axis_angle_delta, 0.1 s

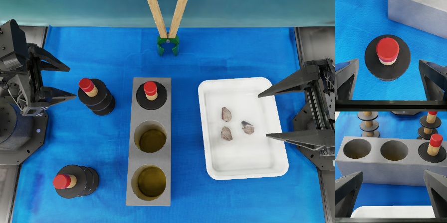R -23 -176 297, -7 93 -36, 100 7 0, 67. L 80 236 195, 23 -68 -70, -94 -34 1, 67. Camera -136 -2 676, 29 1 -96, 2 -100 -1

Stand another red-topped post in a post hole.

right position: -0.2 0.4 -0.5; rotation: -0.92 -0.06 0.40 0.9; gripper: 6.7
left position: 0.1 0.2 -0.5; rotation: 0.95 0.14 0.29 0.7; gripper: 6.8
